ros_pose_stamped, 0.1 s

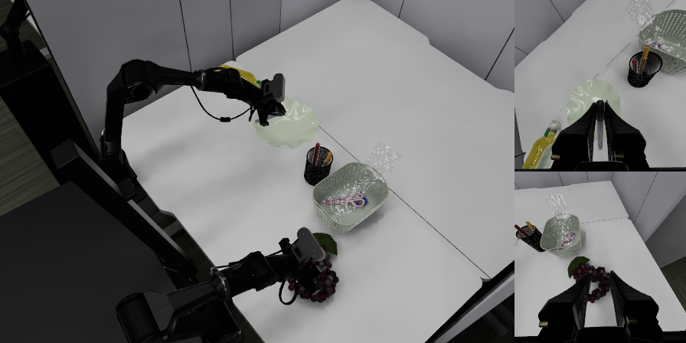R 264 -329 219, 76 -6 -65, -10 -100 -2, 31. L 493 131 198, 65 -21 -73, -58 -75 -30, 13. Camera -105 -611 1259, 32 46 -83, 82 -57 0
right_pose: {position: {x: 0.2638, y: -0.3288, z: 0.2190}, orientation: {x: 0.908, y: -0.048, z: 0.417, w: 0.013}}
right_gripper: {position: 0.0314}
left_pose: {position: {x: 0.4935, y: 0.1315, z: 0.1977}, orientation: {x: -0.863, y: 0.349, z: -0.365, w: 0.025}}
left_gripper: {position: 0.0129}

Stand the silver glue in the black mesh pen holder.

right_pose: {position: {x: 0.2639, y: -0.3286, z: 0.2191}, orientation: {x: 0.908, y: -0.048, z: 0.417, w: 0.013}}
right_gripper: {position: 0.0323}
left_pose: {position: {x: 0.5045, y: 0.0890, z: 0.2376}, orientation: {x: -0.836, y: 0.320, z: -0.446, w: -0.016}}
left_gripper: {position: 0.0000}
